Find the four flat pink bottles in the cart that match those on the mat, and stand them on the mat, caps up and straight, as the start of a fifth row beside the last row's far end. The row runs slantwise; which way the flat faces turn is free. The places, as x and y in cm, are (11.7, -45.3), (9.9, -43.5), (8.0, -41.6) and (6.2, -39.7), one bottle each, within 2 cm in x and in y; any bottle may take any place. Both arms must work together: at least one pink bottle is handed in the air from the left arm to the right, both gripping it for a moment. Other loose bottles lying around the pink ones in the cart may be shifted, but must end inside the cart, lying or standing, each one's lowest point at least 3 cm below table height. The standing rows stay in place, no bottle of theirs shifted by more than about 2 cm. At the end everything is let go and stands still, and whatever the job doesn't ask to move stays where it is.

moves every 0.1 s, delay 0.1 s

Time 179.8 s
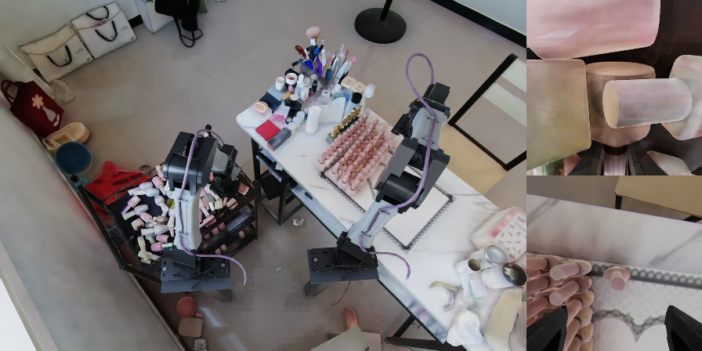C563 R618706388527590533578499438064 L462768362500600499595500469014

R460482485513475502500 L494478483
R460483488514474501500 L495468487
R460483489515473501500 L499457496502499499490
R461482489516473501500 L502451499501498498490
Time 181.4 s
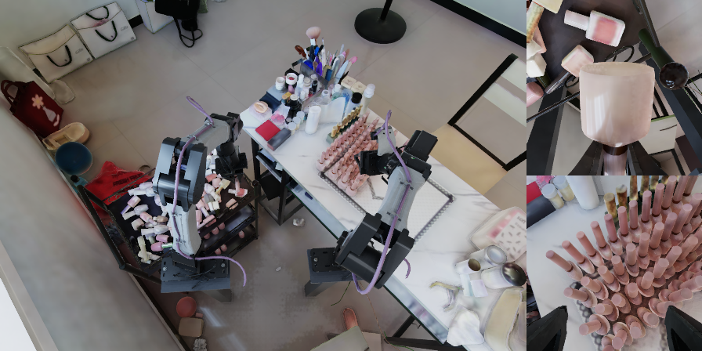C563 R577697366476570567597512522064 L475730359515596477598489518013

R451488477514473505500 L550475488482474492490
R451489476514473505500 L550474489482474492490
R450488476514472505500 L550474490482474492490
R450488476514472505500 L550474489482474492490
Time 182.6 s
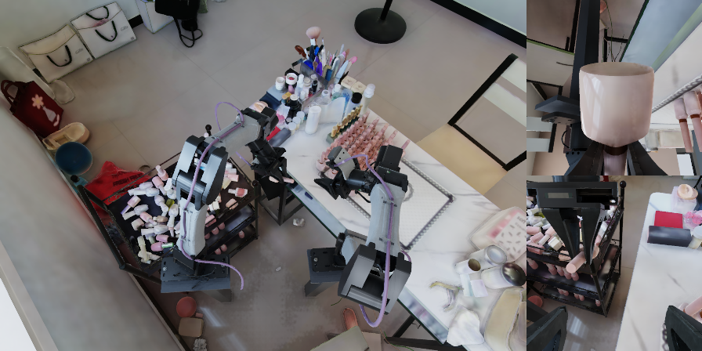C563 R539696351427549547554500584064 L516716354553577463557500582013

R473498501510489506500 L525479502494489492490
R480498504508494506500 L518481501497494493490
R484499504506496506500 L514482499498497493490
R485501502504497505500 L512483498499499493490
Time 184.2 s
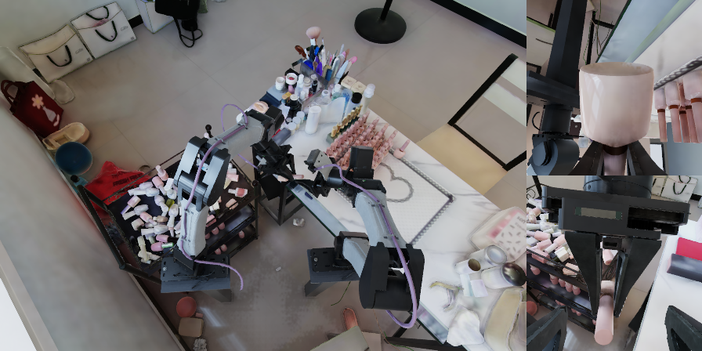C563 R527701355420542542544493590064 L522714355559573465547505588013

R497499494 L507486498501501495490
R497499494 L507486498501501495490
R497499494 L507486498501501495490
R497499494 L506486498501501495490
R497499494 L506487499501500496490
R497498496 L504489500501500496490
R497497497 L503490501502500497490
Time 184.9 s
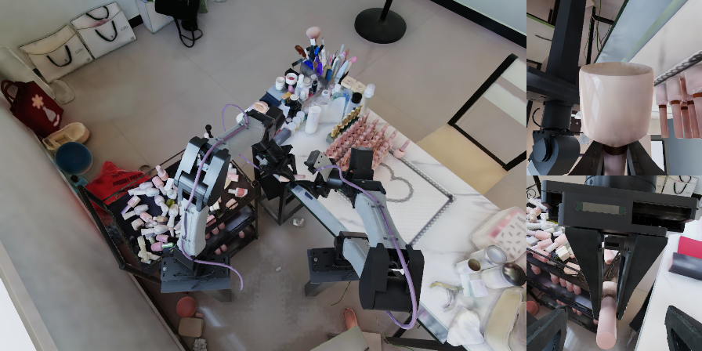C563 R527702354420542542544494590064 L523713354560571464547504588013

R497497497 L502490501502500497490
R497497497 L502490501502500497490
R497497497 L502490501502500497490
R497497497 L502490501502500498490
R497497497 L502491501502500498490
R498497498 L502491501502500498490
R498499498 L502491501502500498490
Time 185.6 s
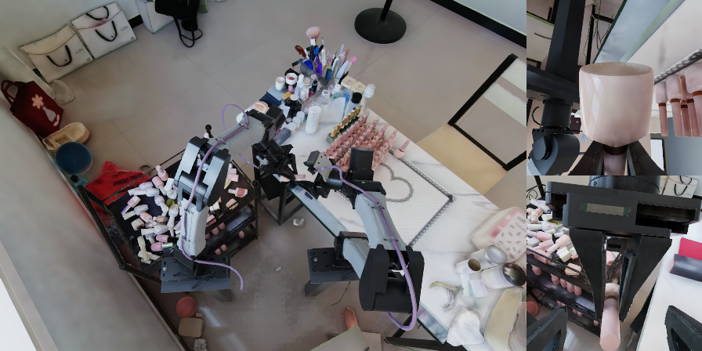C563 R526702354419541542543493590064 L523713354561571464547504588013

L502491501502500498490
L501491501502500498490
L501491501
L501491501
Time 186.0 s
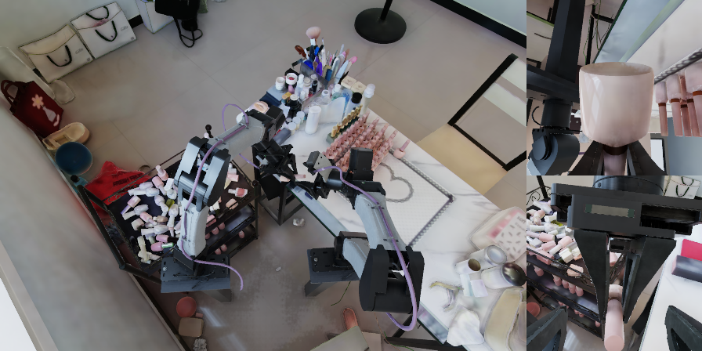C563 R526702353418541541542494590064 L523713354561571464547504588013

L501491501
L501491501
L501492501
L501494500
L501498500
hold
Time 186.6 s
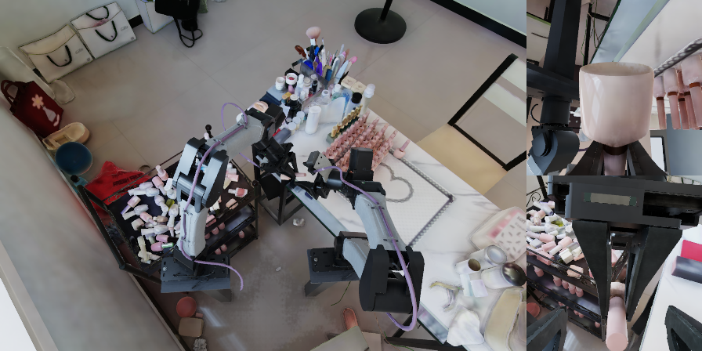C563 R526701353418540541542494590064 L523711354562570465547502588013

hold
hold
R500500500500500500460
R500500500500500500460
R500500500500500500460
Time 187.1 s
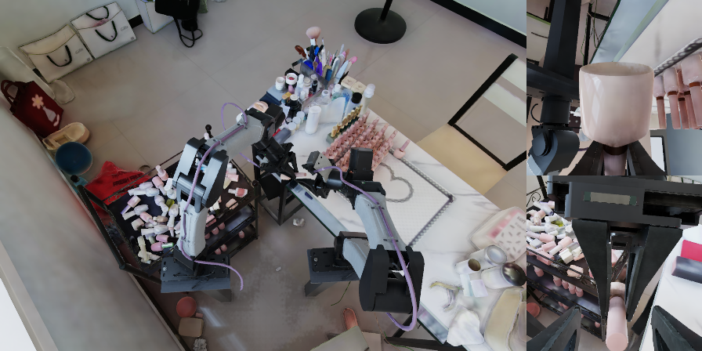C563 R526701353418540541542494590046 L523711354562570465547502588013

R500500500500500500476
R500500500500500500487
R500500500500500500490
R500500500500500500490
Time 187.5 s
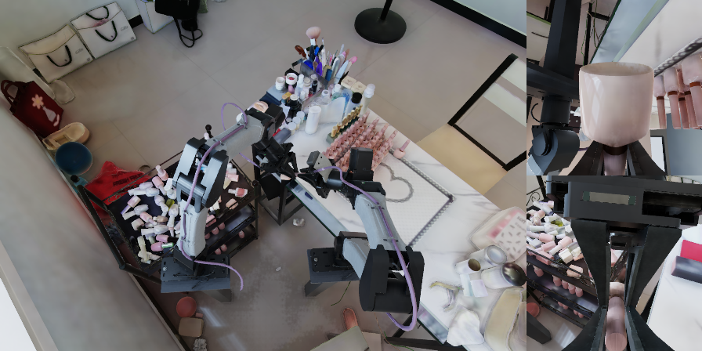C563 R526701353418541541542494590011 L523711354562570465547502588013

R500500500500500500490
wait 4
L500500500500500500514
L499499500500500500509
L495496503502502501507
L490492505503504502500
R504494500499503500490 L479494507506507505500
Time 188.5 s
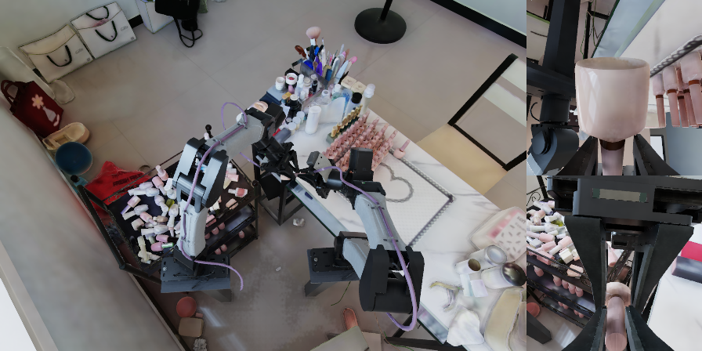C563 R526702353418541541542494590011 L524709355563570466548501588022

R507490499497505499490 L469500507507510508500
R515478497494511499490 L458513508508511510500
R523468498491517498490 L452523507508513512500
R532463501489522497490 L450531504508514513500
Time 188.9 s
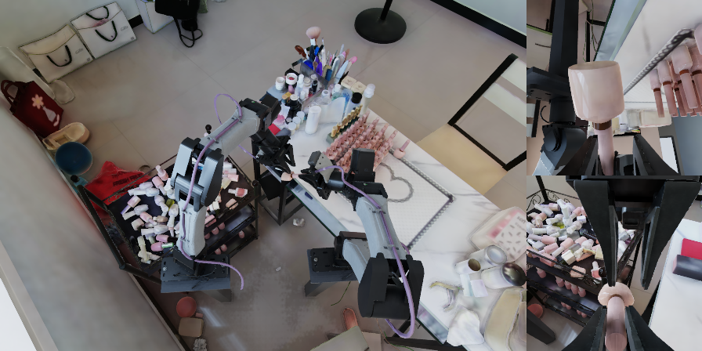C563 R527698352420541543546496589011 L518706358560573468553494584022

R535467500486524497490 L450534503508515513500
R526484499486518498490 L461531499505512512500
R530495502484518498490 L460531498505512512500
R536501506484519498490 L459532499505513512500
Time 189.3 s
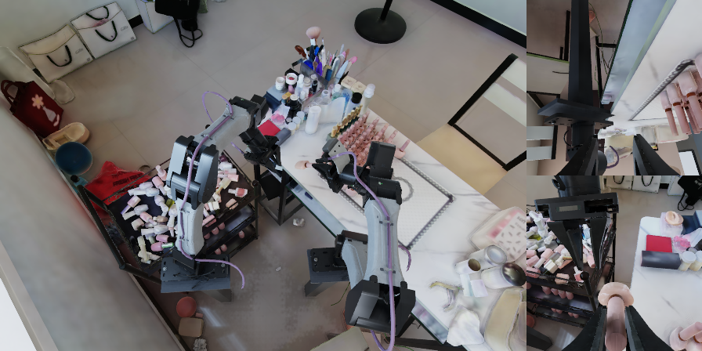C563 R536686353430545556562500578011 L508710361552580470561490578022

R533499508488517498490 L464528498503510511500
R534499511489517497490 L461527501504511511500
R537500512489517497490 L460528500505512511500
R534498512491515497490 L463527498504511511500
